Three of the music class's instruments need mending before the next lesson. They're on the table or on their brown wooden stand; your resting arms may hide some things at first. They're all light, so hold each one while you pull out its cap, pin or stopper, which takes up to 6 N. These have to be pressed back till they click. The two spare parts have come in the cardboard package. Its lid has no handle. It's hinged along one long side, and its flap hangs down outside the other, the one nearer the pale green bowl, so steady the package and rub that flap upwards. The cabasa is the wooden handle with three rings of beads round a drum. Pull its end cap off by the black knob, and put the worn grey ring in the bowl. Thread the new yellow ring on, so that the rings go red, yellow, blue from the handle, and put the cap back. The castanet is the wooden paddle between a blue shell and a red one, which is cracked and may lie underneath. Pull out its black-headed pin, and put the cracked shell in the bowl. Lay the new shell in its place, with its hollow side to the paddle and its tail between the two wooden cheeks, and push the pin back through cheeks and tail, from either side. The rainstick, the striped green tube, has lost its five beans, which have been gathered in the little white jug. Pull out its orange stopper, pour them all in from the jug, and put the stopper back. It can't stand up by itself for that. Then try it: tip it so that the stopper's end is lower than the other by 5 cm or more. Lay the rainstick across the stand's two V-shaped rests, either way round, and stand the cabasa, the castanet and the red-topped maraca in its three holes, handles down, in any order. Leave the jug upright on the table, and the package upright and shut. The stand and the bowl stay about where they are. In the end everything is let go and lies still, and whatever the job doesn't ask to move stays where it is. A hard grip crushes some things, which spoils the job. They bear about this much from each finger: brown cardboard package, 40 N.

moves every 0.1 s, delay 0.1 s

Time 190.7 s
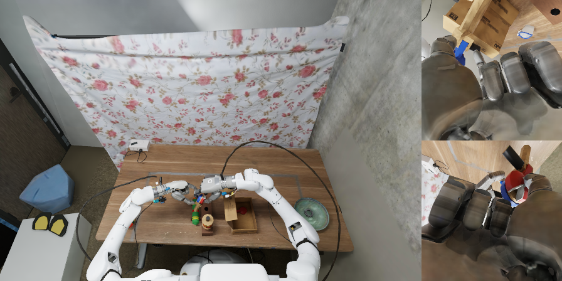C547 R494758389471596499585525453028e605746339 L484765391567562459542513590033e403742303

L503504497
L502503498
L503504498
L505505496
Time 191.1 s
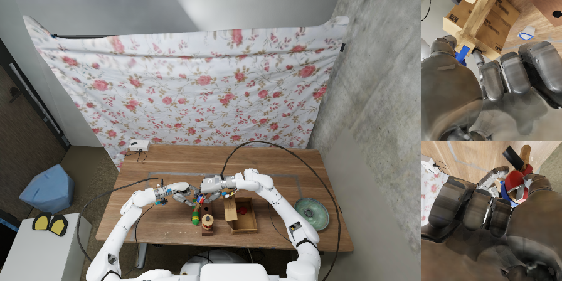C547 R494758389471596499585525453028e605746339 L486767390567562460542513590033e403742302

L504503497
L503503497
L503503498
L502502499499500500465
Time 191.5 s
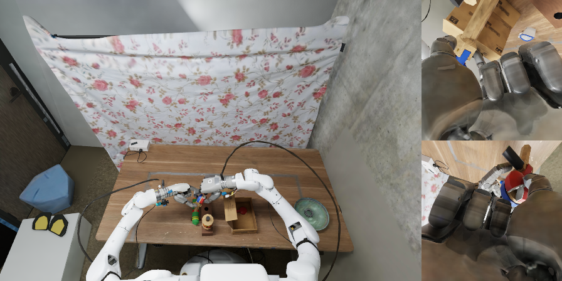C547 R494758389471596499585525453028e605746339 L487768389567562460542513590033e403743301

L501501499499500500465
L501500499500500500483
L501500500500500500483
L501500500500500500483
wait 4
R500499500500500500528
R500499500500500500528
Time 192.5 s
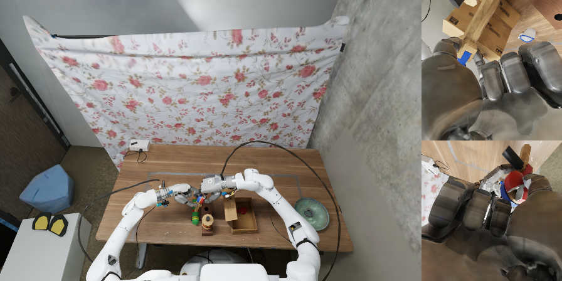C547 R494758389471596499585525453028e605746339 L488769389567562459542514590020e403743301

R500500500500500500521
R501502501
R501502501
hold
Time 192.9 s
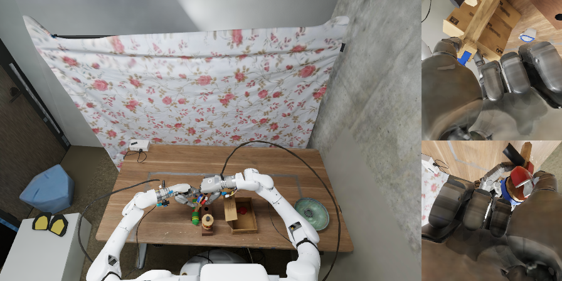C547 R493757389471596499585525454049e605746339 L488769389567562459542514590020e403743301

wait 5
R504487500
R508475500
R512466500501500503500 L501495498498500497490
R515467500501500504500 L503490496497500494490
